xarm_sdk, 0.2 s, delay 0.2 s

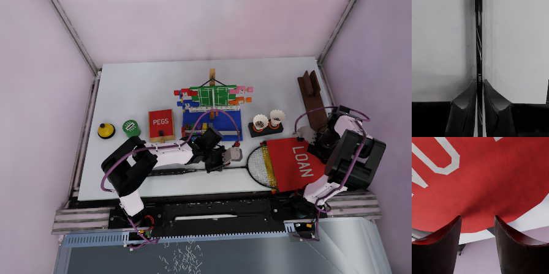R 201 -448 30, -1 2 -100, 87 -50 -2, 40. L 179 -24 19, -4 -63 -78, -100 -1 5, 7. Camera -184 38 978, 47 -1 -88, -4 -100 -2
right.set_servo_cartesian([201.1, -447.9, 29.9, -179.0, -0.8, 60.1])
right.set_gripper_position(395)
left.set_servo_cartesian([179.0, -24.1, 18.5, 176.2, -38.7, -87.2])
left.set_gripper_position(68)

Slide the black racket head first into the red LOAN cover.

right.set_servo_cartesian([198.6, -442.3, 14.9, -177.2, -2.5, 60.2])
right.set_gripper_position(392)
left.set_servo_cartesian([193.6, -86.8, 32.1, 181.6, -41.4, -89.8])
left.set_gripper_position(0)
